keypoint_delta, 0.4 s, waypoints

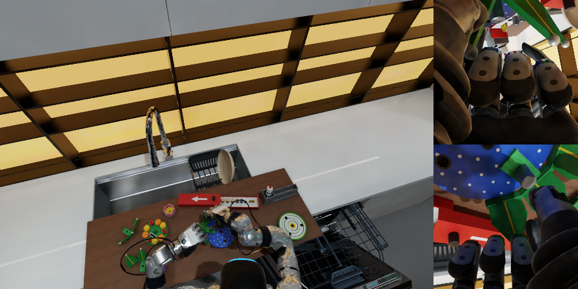R -29 897 318, -40 87 -30, 59 -1 -81, 25, tips 13 -88 144, 10 -123 142, 12 -90 92, 28 -90 92, 44 -95 87. L -65 914 268, 31 89 33, 79 -44 43, 4, tips -4 104 130, -7 119 129, 0 97 84, 14 99 85, 28 102 82. Camera 1038, -1 78 63, 100 1 0

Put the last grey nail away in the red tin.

R497546494495498502500498495t500500500i500500500 L500500500496502498503498502t500500500i500500500
